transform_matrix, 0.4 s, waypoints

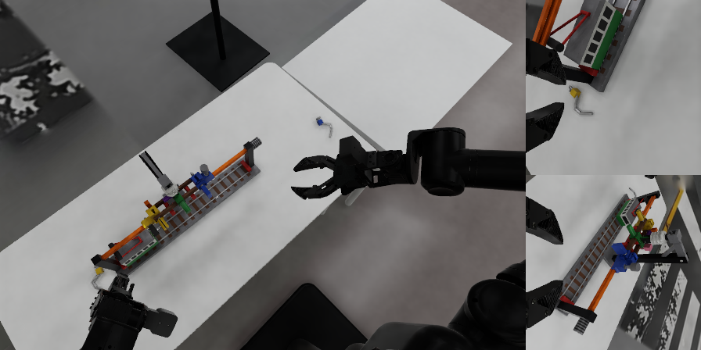R 414 -277 268, 65 50 -57, 61 -80 -1, 46. L 549 249 153, 47 13 -87, -37 93 -6, 21. Camera 242 6 1053, 28 -27 -92, -69 -72 0
right matrix: 0.456 0.605 0.652 0.414 0.336 -0.796 0.504 -0.277 0.824 -0.011 -0.566 0.268; gripper: 0.046
left matrix: -0.805 -0.367 0.466 0.549 -0.348 0.928 0.130 0.249 -0.481 -0.058 -0.875 0.153; gripper: 0.021

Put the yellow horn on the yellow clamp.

right matrix: 0.455 0.606 0.652 0.414 0.335 -0.795 0.505 -0.277 0.825 -0.011 -0.565 0.268
left matrix: -0.735 -0.506 0.451 0.612 -0.480 0.859 0.181 0.318 -0.479 -0.083 -0.874 0.046; gripper: 0.022
